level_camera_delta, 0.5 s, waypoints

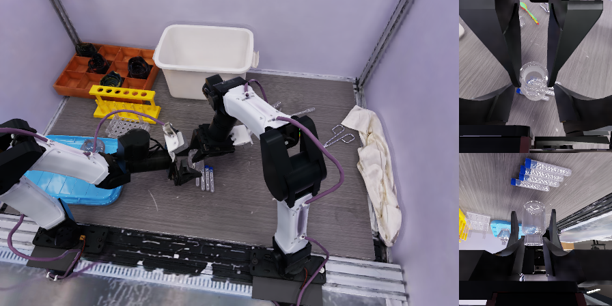R -95 694 433, -36 93 -12, 31 0 -95, 32. L -102 741 430, 91 30 30, 31 1 -95, 71. Camera 828, 0 85 53, 100 0 0

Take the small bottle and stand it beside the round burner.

R500500500500500500468 L503498501500500499501
